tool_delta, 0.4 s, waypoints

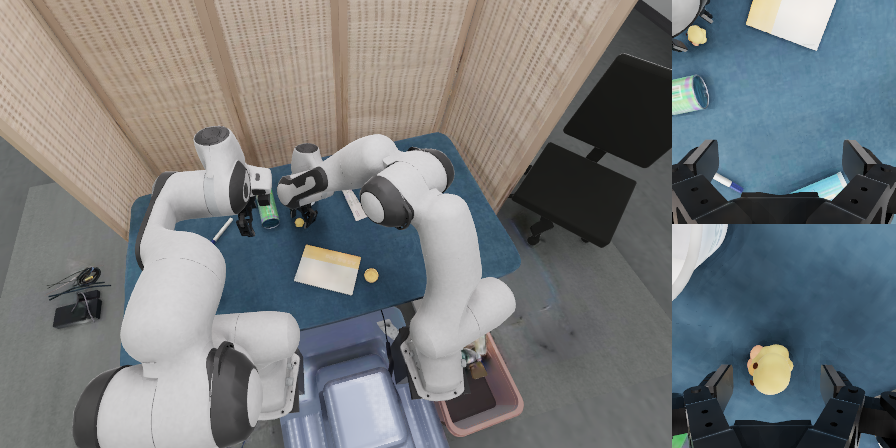R -153 1088 664, -16 97 -19, 75 -1 -66, 61. L -250 812 496, 1 100 1, 8 0 -100, 85. Camera 1126, -1 86 51, 100 2 0

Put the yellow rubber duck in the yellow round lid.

R500498506500500500455
